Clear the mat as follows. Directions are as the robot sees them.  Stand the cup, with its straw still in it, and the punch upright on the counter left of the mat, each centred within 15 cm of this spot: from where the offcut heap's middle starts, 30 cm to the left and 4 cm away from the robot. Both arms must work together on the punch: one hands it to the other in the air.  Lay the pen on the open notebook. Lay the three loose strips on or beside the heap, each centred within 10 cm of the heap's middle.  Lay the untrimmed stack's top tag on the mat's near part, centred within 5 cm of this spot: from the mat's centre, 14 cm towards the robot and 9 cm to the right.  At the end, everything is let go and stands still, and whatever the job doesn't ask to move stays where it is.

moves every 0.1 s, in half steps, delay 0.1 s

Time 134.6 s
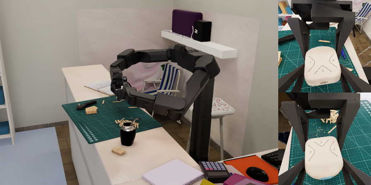C520 R472664695526561425405500468063e482617801 L475663692471543585595501532062e555649620

L500500496
L500500496
L500500496
L500500496
L500500496
L500500496
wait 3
R503500499501500498537
R503500499501500498537
R500500500500500500527
R497502501501500503508
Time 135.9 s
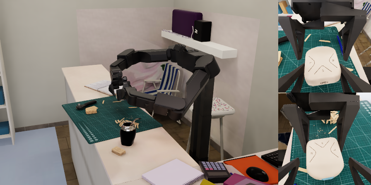C520 R473664695526561425405501468095e482617801 L475663692470544585594501533062e555649620

hold
hold
hold
R496494509 L511498472500496500490
R493488519 L523498445500490500490
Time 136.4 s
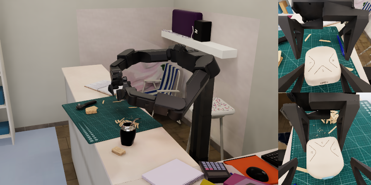C520 R473664695526561425405501468099e482617801 L475663691470544585594501533062e557649619

R492482522 L533500425501486498490
R490488520 L525502450501490498490
R494490521502502501492 L525500462502492501490
R500490523503500499492 L529494462504492501490
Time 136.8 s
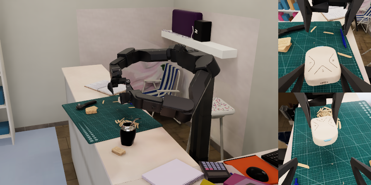C520 R471662698525562425405500468097e482615804 L479663678463545581591501541061e566648613

R498486529504500501485 L536500439502490501490
R494494521504500501485 L524502449500490500490
R502498522509498504485 L521500455500490500490
R505506526519498505485 L528498459502492501490
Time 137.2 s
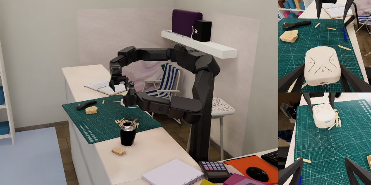C520 R471659702525563426405499468078e483613806 L484663668457545578588501548061e575647608

R508502529521498508485 L534502438502488501490
R504498519513498505485 L524502449501490498490
R511508517513498505485 L521502455501492498490
R510518519519498507485 L525500456504492501490
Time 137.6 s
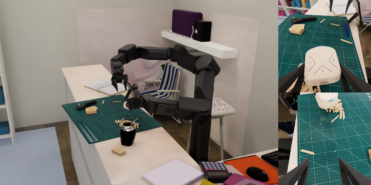C520 R472660706522574436406499466051e483608807 L489663657451545575584501554061e585645604

R518518522521496508488 L533504435502488501490
R510510512513498505494 L525508445499490497490
R515512510514498503500 L520504452498490499490
R514520514519498505500 L523506451502490501490
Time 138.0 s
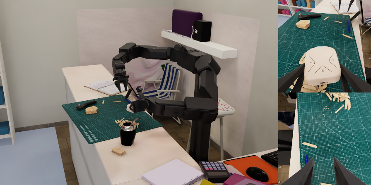C520 R474663709520581445407498464036e483606806 L494664647447544572580501559061e593643602

R520520516521496508500 L533512429501486498490
R516512508513496505500 L524512443499488497490
R519512505513494505500 L518510447498488499490
R518518509519496507500 L522510446500488500490
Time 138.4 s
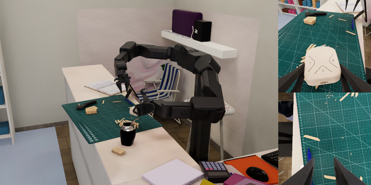C520 R476666713515589457407499464036e483604806 L499664637441543568576501565061e601640600

R522518510521494508500 L531516428499486497490
R519512505514494503500 L523514440499488497490
R517512506514496503500 L517512442501488498490
R515518512521498508500 L523516445501488498490
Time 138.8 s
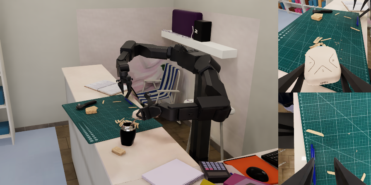C520 R478669715512594468407499462036e483602803 L504665626436543564571501570061e608638600

R522520510522494508500 L530520426499484497490
R522512504514494503500 L525514439499488497490
R517512506513496505500 L519514443501486498490
R514516514519498507500 L522518442500486500490
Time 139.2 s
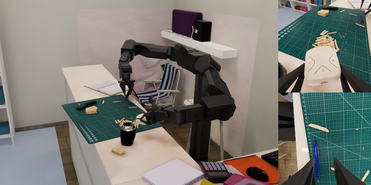C520 R481672718507598481408499461036e483600799 L509667615432543559566501576061e613636599

R521520512521494508500 L533528429499486497490e522482498
R518514504514494503500 L524518443499488497490e516482497
R515514506515496506500 L523524445500488496490
R513516511521498508500 L525532445501488498490
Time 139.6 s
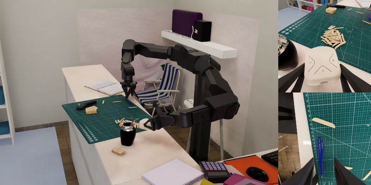C520 R483675720503600493409500459036e482599796 L514669605427542554560501580061e616633599

R522518510521494506500 L529540434501484496490
R519514507514494503500 L524528447501488496490
R509506504506496502500e504474478 L516528459499490497490
Re504472484 L511534470500492500490
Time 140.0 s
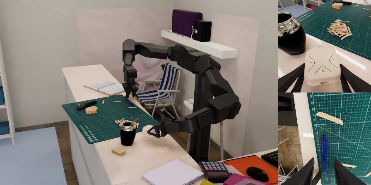C520 R486678722499600504409501458036e482598791 L518675596424543549554501584061e618634599

L512540475503494499490
R505502498 L507536481
R506502496 L498528489503496499490
R505502498 L495526496
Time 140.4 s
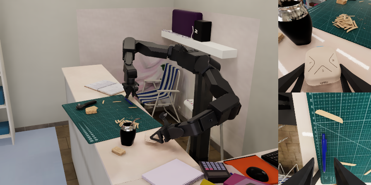C520 R485678723497600505410499457036e482594790 L521680590423544546551501586061e618634600

R505502498 L498524499
R505502498 L496524499504498501490
R505502498 L495520502
R505502498 L495524507
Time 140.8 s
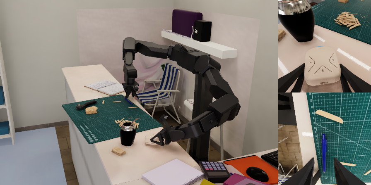C520 R485678723497600505410500457036e482594790 L521682588422544544550502587061e618636600

R505502498 L495524509
R503502499 L493522508
L493518508
L493512508
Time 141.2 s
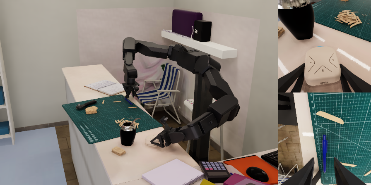C520 R486678722498600505410500457036e482594789 L521684588422544544550501587061e617637600

L495512509
L495512509
L495512509
L495512509
L495512509
L495512509
L495512509
L495512509
L495512509
L495512507
L498512506
L499512504
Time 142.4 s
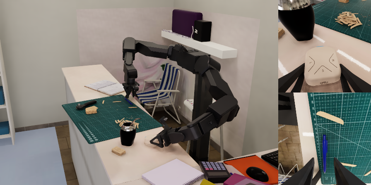C520 R486678722498600505410500457036e482595789 L521684588421542545550501587061e617637600

L500512504
L500510504
L500512504
L500512504
L500510504
L500510504
L500510504
L500512506
R497524501 L499506502
R496546500 L500500500
R495562507 L498500499501500498540
R495570509 L498502499501498498540
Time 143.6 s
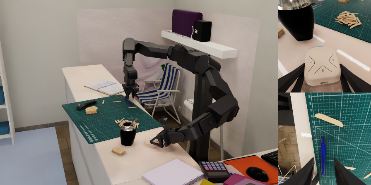C520 R485682721497600503410499456036e482596789 L521684588422543545550501587066e617637600

R493548508 L518482492503498499529
R493526506 L540462485502500501509
R492516503e497522507 L557458474
R494514504e497522507 L557442474
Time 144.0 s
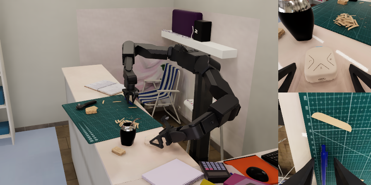C520 R485689722497600504410500456036e481601787 L524682587422542545550499587099e619635600

R499512502 L543432488
R497506503 L536438496
R496506505 L527462497
R496506505 L521470501
